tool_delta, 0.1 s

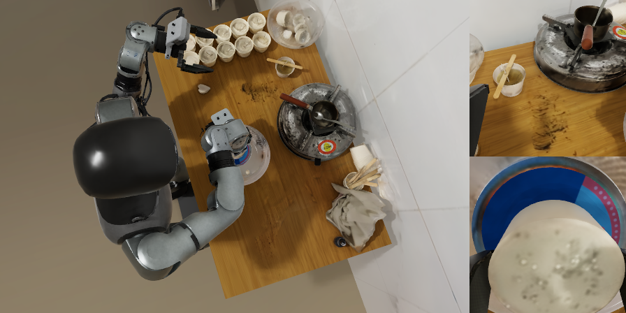R -7 967 190, 0 100 -1, 89 1 46, 60. L -65 807 393, 95 28 -11, -10 -3 -99, 82. Camera 1044, -1 99 17, 100 1 0

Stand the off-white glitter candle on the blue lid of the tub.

R500500503500500500490 L500500500
